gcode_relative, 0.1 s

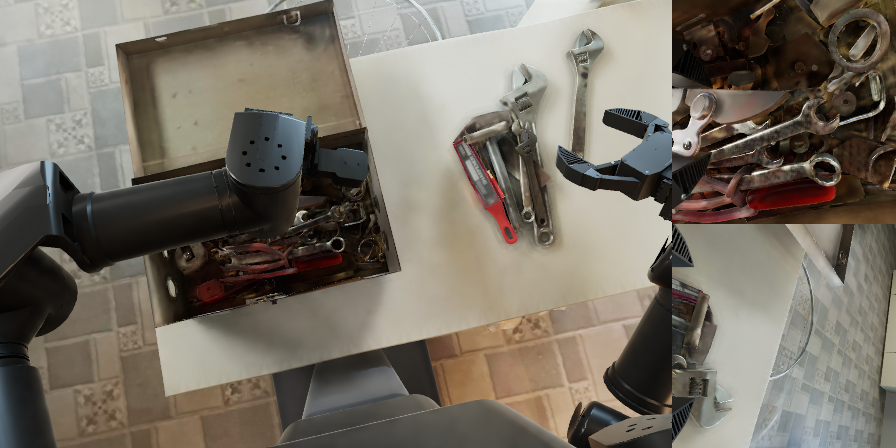R 373 -429 194, 75 34 -57, 40 -92 -2, 94. L 371 57 81, -20 18 -96, -94 25 24, 54. Camera 227 -16 772, 14 -3 -99, -21 -98 0

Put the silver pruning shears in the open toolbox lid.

T2 G91 G1 X-0.6 Y0.1 Z8.2 A0.0 B0.0 C0.0 S12.4
